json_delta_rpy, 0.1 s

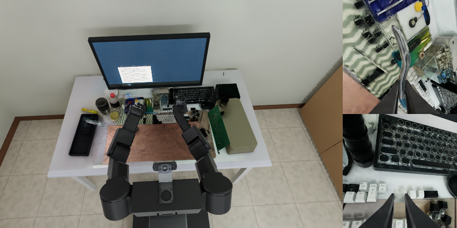R 707 -122 61, 70 -17 -69, 1 -97 25, 16. L 657 165 96, 54 -14 -83, 71 -46 53, 10. Camera -165 -21 1294, 55 -2 -84, -5 -100 -1

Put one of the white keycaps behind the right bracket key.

{"right": {"position": {"x": -0.5, "y": 0.2, "z": -1.1}, "rotation": {"roll": -0.1, "pitch": -0.1, "yaw": 0.1}, "grip": 0.11}, "left": {"grip": 0.00}}
